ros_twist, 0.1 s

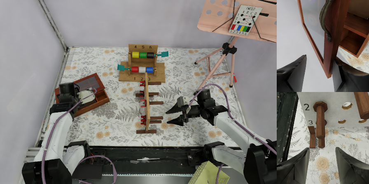R 171 -106 132, -3 96 -27, 100 3 -1, 45. L 255 417 137, 59 33 -74, -65 -35 -68, 46. Camera -125 44 896, 50 0 -87, 1 -100 1

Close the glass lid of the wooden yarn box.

right_twist: {linear: {x: 0.000, y: 0.000, z: 0.000}, angular: {x: 0.00, y: 0.00, z: 0.00}}
right_gripper: {position: 0.045}
left_twist: {linear: {x: -0.057, y: -0.030, z: -0.120}, angular: {x: 0.06, y: 0.02, z: -0.05}}
left_gripper: {position: 0.046}
